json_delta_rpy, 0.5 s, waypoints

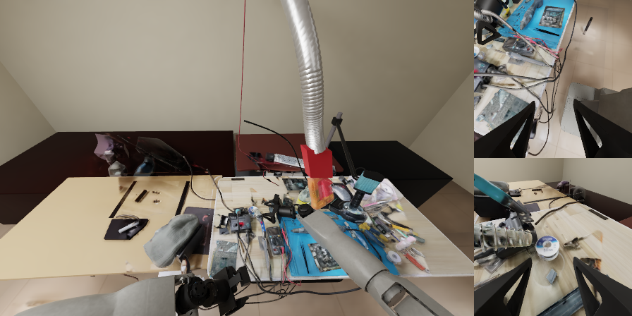R 651 -103 53, 37 84 -40, 91 -41 -1, 69. L 302 38 123, 22 -66 -72, -95 -31 -1, 63. Base. Camera 152 63 814, 78 -2 -63, -2 -100 1

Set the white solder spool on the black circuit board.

{"right": {"position": {"x": 10.3, "y": 11.8, "z": -12.0}, "rotation": {"roll": -0.5, "pitch": -0.2, "yaw": 10.5}, "grip": 0.78}, "left": {"position": {"x": -1.1, "y": 0.9, "z": -1.0}, "rotation": {"roll": 0.4, "pitch": 0.1, "yaw": 0.2}, "grip": 0.72}, "base": {"forward": 0.0, "left": -0.1, "turn_left": 0.1}}
